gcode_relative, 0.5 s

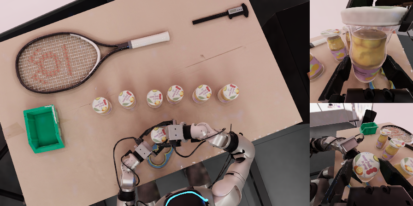R 256 3 162, 20 88 -43, 97 -24 -3, 59. L 259 -5 96, 46 -89 -8, -89 -46 0, 60. Camera 250 20 1392, 10 -3 -99, -32 -95 0

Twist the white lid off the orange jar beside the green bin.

T1 G91 G1 X-0.9 Y-0.3 Z1.3 A0.3 B0.1 C26.2 S43.6
T2 G91 G1 X-2.6 Y0.3 Z0.4 A-0.5 B-0.2 C-27.1 S44.3
